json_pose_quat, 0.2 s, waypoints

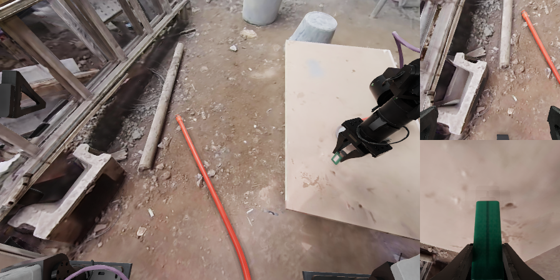R 313 -333 68, -15 23 -96, -90 -43 3, 22. L 276 362 300, 47 2 -88, 1 -100 -1, 90. Camera 65 6 553, 51 3 -86, 4 -100 -2
{"right": {"position": [0.313, -0.333, 0.068], "rotation": [0.060, -0.837, 0.530, 0.126], "gripper": 0.022}, "left": {"position": [0.276, 0.362, 0.300], "rotation": [0.008, -0.970, -0.004, -0.242], "gripper": 0.090}}

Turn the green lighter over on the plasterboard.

{"right": {"position": [0.290, -0.326, 0.075], "rotation": [0.108, -0.833, 0.514, 0.175], "gripper": 0.000}}
